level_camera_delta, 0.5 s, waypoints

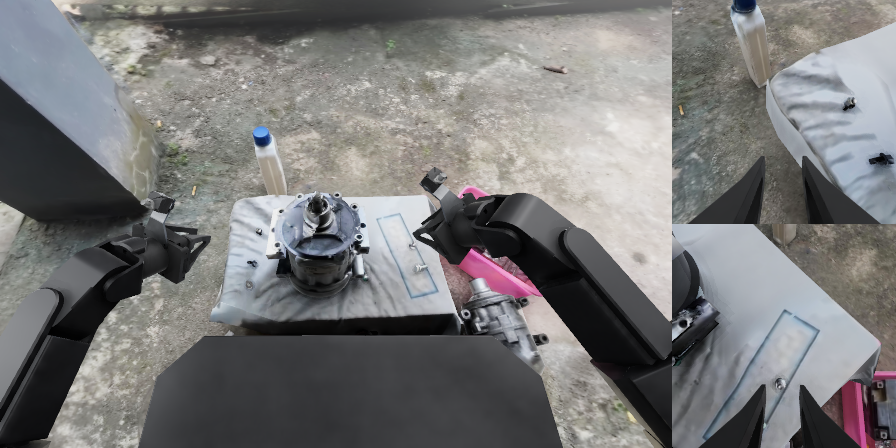R 159 469 255, -43 81 39, 67 1 74, 26. L -251 493 253, 35 65 67, 89 0 -46, 29. Base. Camera 771, 0 87 50, 100 -1 0

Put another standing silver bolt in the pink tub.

R499542496500499498501 L500500500500500500501 B500500500
